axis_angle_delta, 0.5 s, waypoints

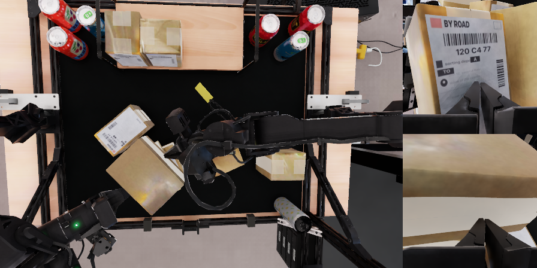R -84 51 240, -34 83 -44, 84 47 25, 0. L -168 140 245, 33 -78 -52, -26 46 -85, 0. Camera 6 6 751, -8 -7 -99, 0 -100 7

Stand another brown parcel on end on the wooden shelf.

right position: 4.8 -2.2 0.4; rotation: -0.34 0.73 -0.59 18.8
left position: 6.3 -1.6 0.5; rotation: -0.27 0.67 0.69 21.4
